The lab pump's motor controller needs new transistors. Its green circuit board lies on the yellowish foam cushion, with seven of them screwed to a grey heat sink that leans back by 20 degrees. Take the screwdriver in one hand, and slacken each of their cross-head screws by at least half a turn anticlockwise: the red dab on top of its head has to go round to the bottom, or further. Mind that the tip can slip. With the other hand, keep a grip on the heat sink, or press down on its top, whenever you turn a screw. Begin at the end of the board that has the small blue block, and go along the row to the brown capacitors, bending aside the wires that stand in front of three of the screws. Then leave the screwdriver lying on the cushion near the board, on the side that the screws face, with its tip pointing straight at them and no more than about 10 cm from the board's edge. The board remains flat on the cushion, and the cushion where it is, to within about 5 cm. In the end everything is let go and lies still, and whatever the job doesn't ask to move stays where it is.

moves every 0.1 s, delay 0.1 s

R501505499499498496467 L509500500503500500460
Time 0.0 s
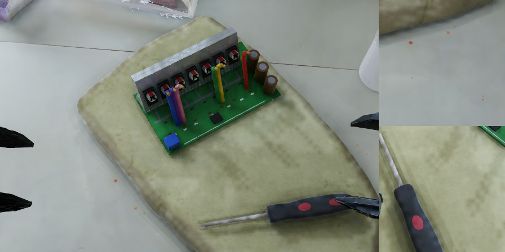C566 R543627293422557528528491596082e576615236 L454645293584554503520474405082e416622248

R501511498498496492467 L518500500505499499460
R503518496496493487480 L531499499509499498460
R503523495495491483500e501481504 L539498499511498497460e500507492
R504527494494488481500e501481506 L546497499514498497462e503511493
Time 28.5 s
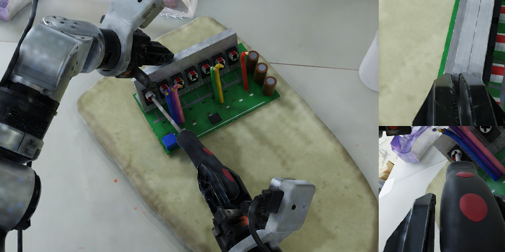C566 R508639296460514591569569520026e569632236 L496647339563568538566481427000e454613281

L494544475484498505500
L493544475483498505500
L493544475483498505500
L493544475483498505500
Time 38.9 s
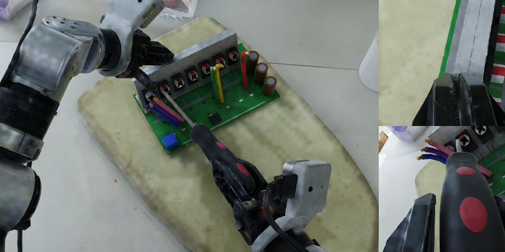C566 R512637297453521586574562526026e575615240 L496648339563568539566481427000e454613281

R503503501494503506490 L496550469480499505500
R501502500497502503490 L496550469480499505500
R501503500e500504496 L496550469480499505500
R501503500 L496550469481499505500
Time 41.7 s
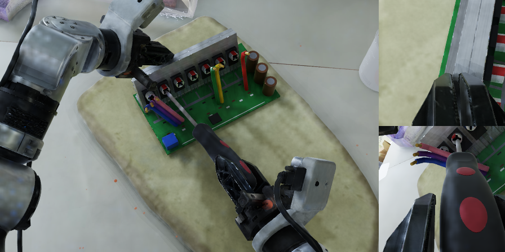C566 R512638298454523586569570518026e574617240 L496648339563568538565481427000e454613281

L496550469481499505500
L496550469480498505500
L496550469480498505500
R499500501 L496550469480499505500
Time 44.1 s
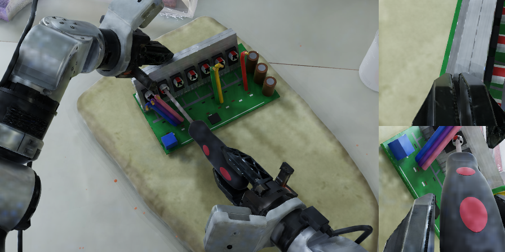C566 R509640298439529573520416550026e574605244 L496648339563568539566481427000e454613281

R503501498499501502490 L497550469481499505500
R503499496497502504490 L496550469480499505500
R504498495 L496550469480499505500
R503499497494504507490 L496550469480499505500
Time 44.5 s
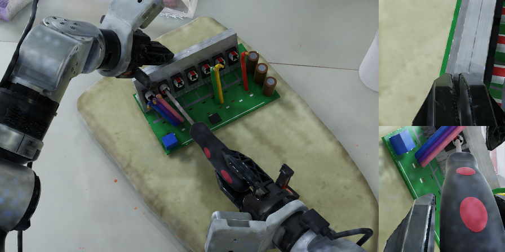C566 R510640297438529573517414549026e575605244 L496648339563568539566481427000e454614281

R502499499489507515490 L496550469481499505500
R501499501483511526490 L496550469481499505500
R502498502479513532490 L496550469481499505500
R502498503477515535490 L496550469480499505500
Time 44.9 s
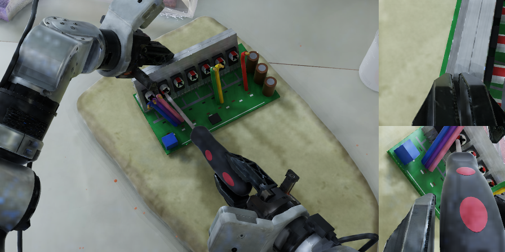C566 R510640296439527575538427557026e575605242 L496648339563568539566481427000e454614281

R502497503476515536490 L496550469480499505500
R502498503476515536490 L496550469480499505500
R502498503476515536490 L496550469481499505500
R502498503476515536490 L496550469481499505500
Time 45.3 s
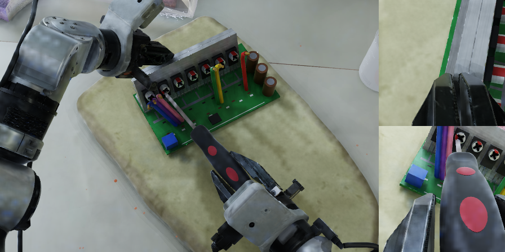C566 R510639296442522579572467562026e575608241 L496648339563567539566481427000e454613281

R502498502476515536490e500515494 L496550469481499505500
R503498503476515536490e500516493 L496550469480499505500
R503498503476514536490 L496550469480499505500
R503498503477514535490 L496550469480499505500
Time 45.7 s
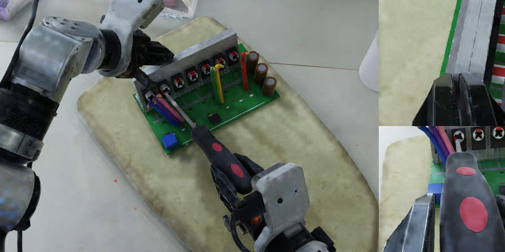C566 R511638297448521583585519549026e575613240 L496648339563568539566481427000e454614281

R502499502476515536490 L496550469481499505500
R502499501480513531490 L496550469481499506500
R502499501483510525490 L496550469481499505500
R501499501491506514490 L496550469480499505500
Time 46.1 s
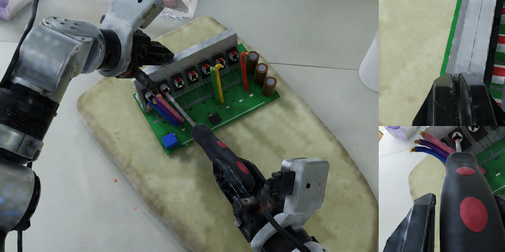C566 R512639298453522586575562525026e574617239 L496648339563568539566481427000e454614281

R501499500496503507490 L496550469480499505500
L496550469480499505500
L496550469481499505500
L496550469481499505500
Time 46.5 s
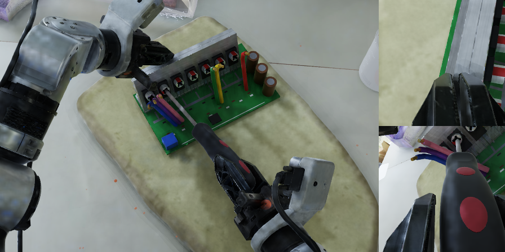C566 R512639298455523586570569518026e574618239 L496648339563568539566481427000e454613281

L496550469481499505500
L496550469480499505500
L496550469480499505500
L496550469480499505500
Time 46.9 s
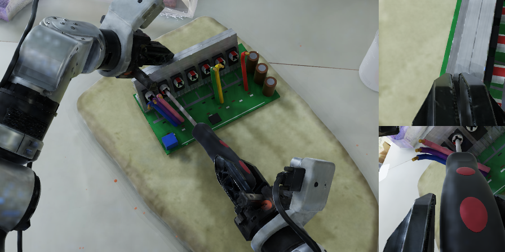C566 R512638298455523586569570518026e574618239 L496648339563568539566481427000e454614281

L496550469481499505500
L496550469481499506500
R499500500 L496550469481499505500
R498500501499501500490 L496550469480499505500
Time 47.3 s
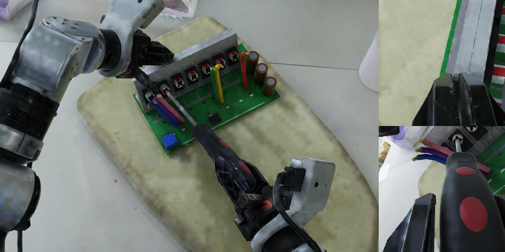C566 R512638298455522586569570518026e574618239 L496648339563568539566481427000e454614281

R497501502 L496550469480499505500
R497500502 L496550469480499505500
R498501502502499497490 L496550469481499505500
R498501503503498496490 L496550469481499505500
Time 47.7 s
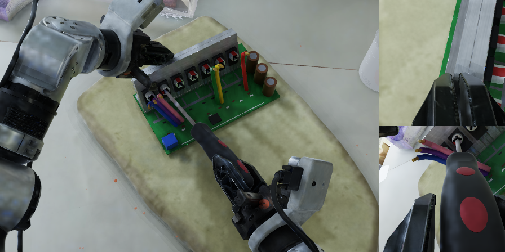C566 R512638298455523586569570517026e574619239 L496648339563568539566481427000e454613281

R498501503509495487490 L496550469481499505500
R497500504515492479490 L496550469480499505500
R497500502520488470490 L496550469480499505500
R498500501523486465490 L496550469480499505500
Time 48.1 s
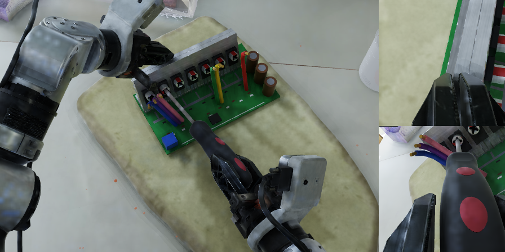C566 R511638299453522586578556528026e574618240 L496648339563568539566481427000e454614281

R498500500525486463490 L496550469481499505500
R498501500525486463490 L496550469481499505500
R498501500525486463490 L496550469481499505500
R499501500525486463490 L496550469480499505500
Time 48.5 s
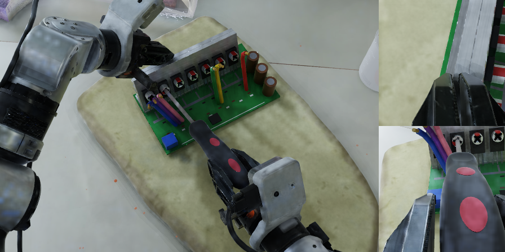C566 R510638298448521583585508552026e575613242 L496648339563568539566481427000e454614281

R499501500525486463490 L496550469480499505500
R499501500525486463490 L496550469480499505500
R499502500525486463490 L496550469481499505500
R499502500525486463490 L496550469481499505500
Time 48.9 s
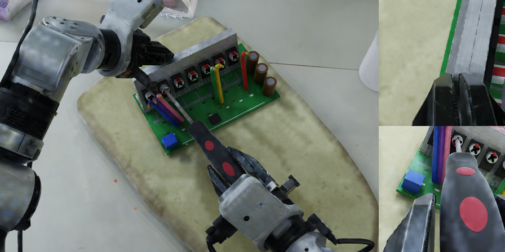C566 R509639298442523579566456561026e575609243 L496648339563567539566481427000e454613281

R500502501525486463490 L496550469481499505500
R500502501525486463490 L496550469480499505500
R501502501525485465490 L496550469480499505500
R501502501525484465490 L496550469480499505500
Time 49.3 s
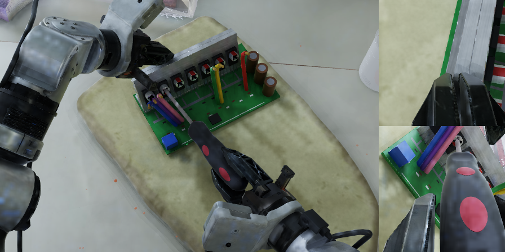C566 R509640297439528575527419552026e574606244 L496648339563567539566481427000e454614281

R501502501521484472490 L496550469481499505500
R500501501517486478490 L496550469481499506500
R499501501507492492490 L496549469481499506500
R498500500500498503490 L496550469480499505500
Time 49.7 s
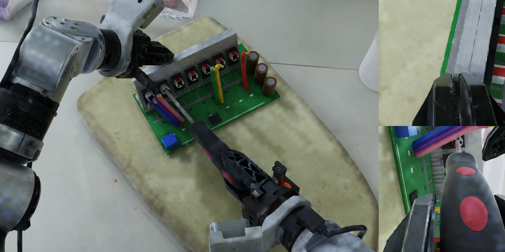C566 R510641297437532570490407534026e574604244 L496648339563568539566481427000e454614281

R498500500497500506490 L496550469480499505500
R498499501498500505490 L496550469480499505500
L496550469481499505500
L496550469481499505500
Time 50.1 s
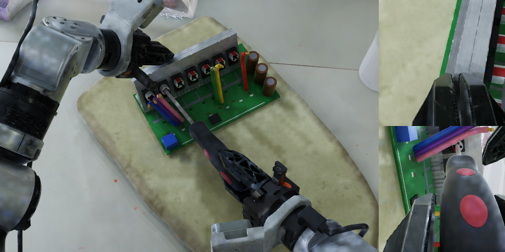C566 R510641297435531569493407535026e575604244 L496648339563568539566481427000e454613281

L496550469481499505500
L496550469480499505500
L496550469480499505500
L496550469480499505500
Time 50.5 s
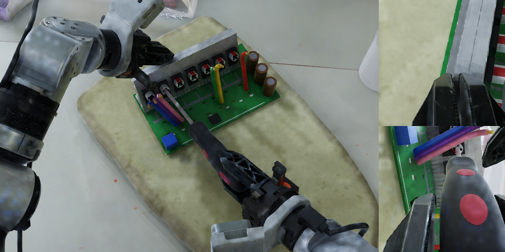C566 R509641297434531569493407536026e575604244 L496648339563568539566481427000e454614281

L496550469481499505500
L496550469481499505500
R501498498501501498490 L497549468481499505500
R501497494502500495490 L497550468480499505500
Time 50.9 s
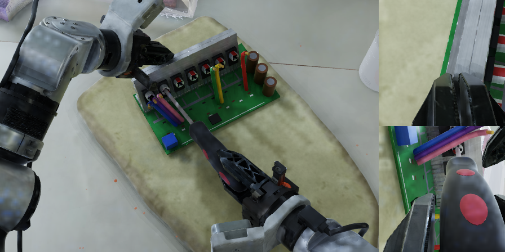C566 R509641297434531569493407536026e575604243 L496648339563568539566481427000e454614281

R502496492490507513490 L498550468480500504500
R504496493479514532490 L497550468479500504500
R507496497468520548490 L499549467479500504500
R509494502466522552490 L499550467480500504500
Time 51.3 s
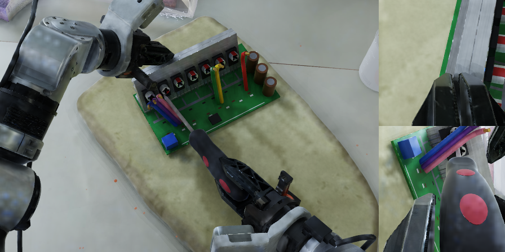C566 R509640294435527571517414549026e575604242 L496648339563567539565481427000e454613281

R510494506464522555490 L499550467480500505500
R511495509464523555490 L499549467480500505500
R512496510464524556490 L499550467480500504500
R513497510464524555490 L499550467480500504500
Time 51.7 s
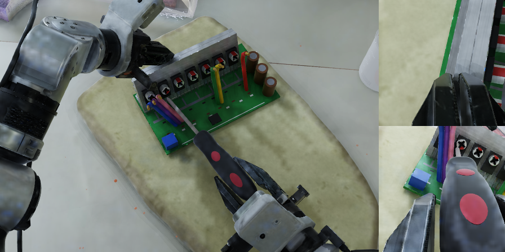C566 R512638295440516578573471562026e576607240 L496648339563567539565481427000e454613281

R512499509466523552490 L499549467480500504500
R511501509467521549490 L499550467480500504500
R506501506473517540490 L499550467480500504500
R504502505477514533490e498515497 L499550467480500505500
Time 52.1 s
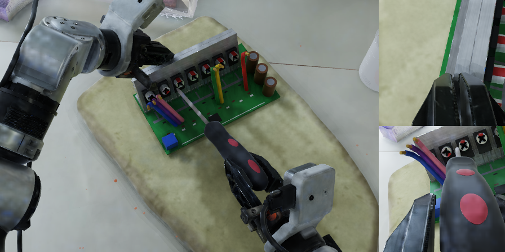C566 R516637298454515588583543536026e575612239 L497648339563568539565481427000e454613281

R501501503486509522490e499512497 L499550467480500504500
R500499502492505514490 L498550467480500504500
R499496501498501506490 L499549467480500504500
R498497500 L499550467480500504500
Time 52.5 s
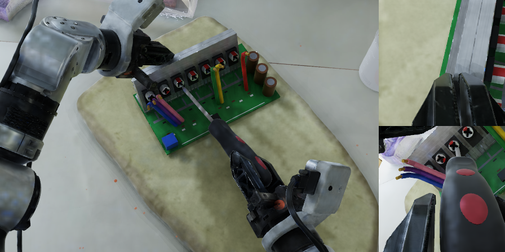C566 R517639300461519590571568516026e575616239 L497648339563567539565481427000e454613281

R497497499 L499550467479500504500
R498497499 L499550467480500504500
R498497499 L498550467480499504500
R497497499 L499549467480500505500
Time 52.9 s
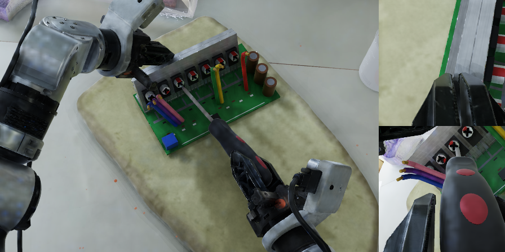C566 R517638300461519590570570516026e575616239 L497648339563567539565481427000e454613281

R498498499 L499550467479500505500
R499498499 L498550467479500504500
R499499500 L499550467480500504500
L499550467480500504500
